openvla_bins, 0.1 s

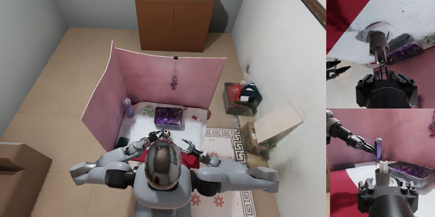R 131 269 1355, -76 -42 49, 63 -65 43, 67. L -9 186 1341, 57 -27 77, -69 -67 28, 23. Camera 1381, 0 -55 -83

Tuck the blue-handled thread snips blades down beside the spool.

128 128 128 128 128 128 171 129 127 129 130 127 129 0
